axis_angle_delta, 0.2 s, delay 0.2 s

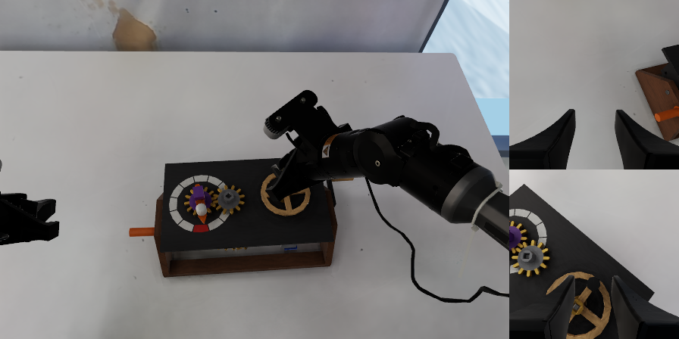R 317 -65 188, 43 39 -81, 69 -73 1, 35. L 241 311 197, 64 -15 -75, -22 -98 0, 39. Camera 2 4 683, 52 -3 -85, -2 -100 2

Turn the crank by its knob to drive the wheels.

right position: 0.4 0.3 -1.3; rotation: -0.86 -0.36 0.36 0.2; gripper: 3.6
left position: 0.0 0.0 0.0; rotation: 0.30 0.72 -0.63 0.1; gripper: 4.0
